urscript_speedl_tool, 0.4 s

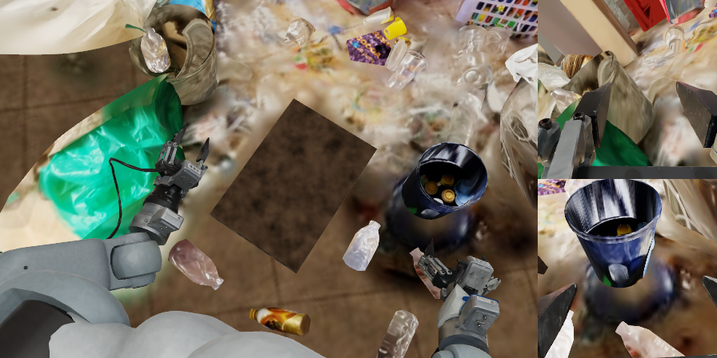R 374 963 148, 26 59 76, 95 -1 -32, 101. L -153 953 386, 31 21 93, 74 56 -37, 54. Camera 1189, 0 96 29, 100 0 0

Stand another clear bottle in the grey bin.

speedl(in_tool([0.000, 0.000, 0.000, 0.00, 0.00, 0.00]), a=5) # right
rq_move(0) # right
speedl(in_tool([0.006, 0.079, -0.074, -0.49, 0.00, 0.50]), a=5) # left
rq_move(118) # left
